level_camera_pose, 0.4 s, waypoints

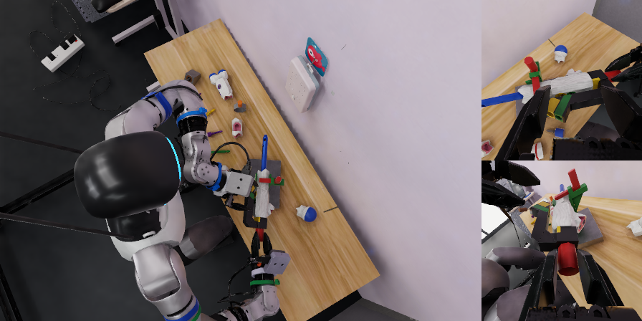R 55 955 58, -5 28 96, 90 44 -8, 22. L 28 892 155, 74 64 -22, -30 1 -95, 60. Camera 1067, 0 96 27, 100 0 0
R514739265495528596590544492022 L507723289574564478470501405060

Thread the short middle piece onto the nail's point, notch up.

R513739265489523597573568492000
